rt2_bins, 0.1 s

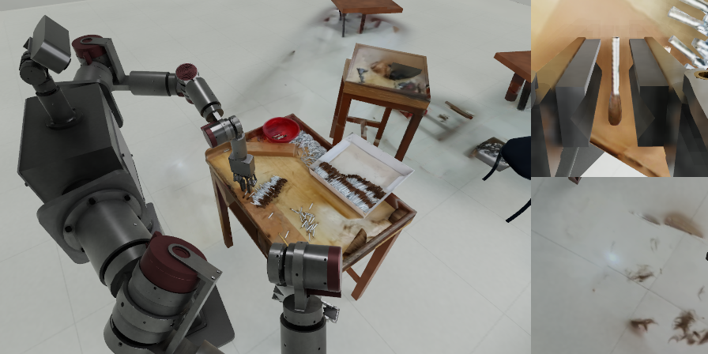R 312 -474 150, 28 -1 -96, 61 -77 19, 82. L 380 74 21, 10 9 -99, 67 -74 0, 14. Camera 96 -659 917, 31 61 -73, 89 -45 0

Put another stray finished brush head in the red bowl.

0 128 128 128 128 128 128 1 128 127 127 128 128 128 209
